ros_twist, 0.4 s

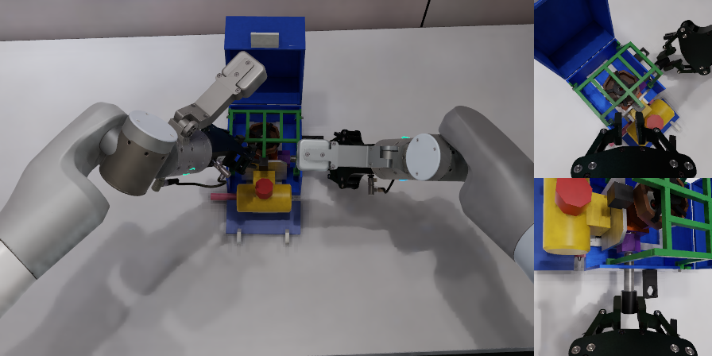R 625 -166 63, 44 48 -76, 89 -12 45, 18. L 608 -32 160, 44 -47 -77, -74 -68 -1, 15. Camera 114 -25 1039, 45 -4 -89, -9 -100 0

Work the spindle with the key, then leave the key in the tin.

right_twist: {linear: {x: -0.006, y: 0.003, z: -0.004}, angular: {x: -0.08, y: -0.66, z: 0.00}}
right_gripper: {position: 0.000}
left_twist: {linear: {x: 0.000, y: 0.000, z: 0.000}, angular: {x: 0.00, y: 0.00, z: 0.00}}
left_gripper: {position: 0.016}
